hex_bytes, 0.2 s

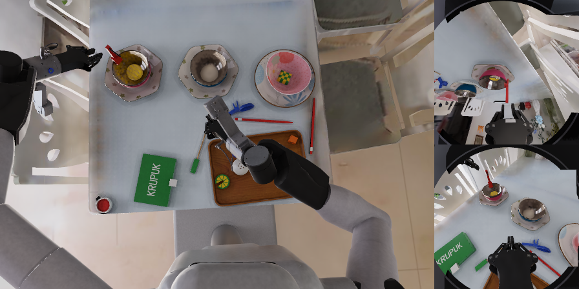R -23 891 217, -47 66 58, 81 6 59, 0. L -351 848 395, 44 71 55, -80 3 60, 20. Camera 1012, 0 99 15, 100 0 0

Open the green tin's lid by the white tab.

6615DD7969E384864DFFF7E180878C800800800B59
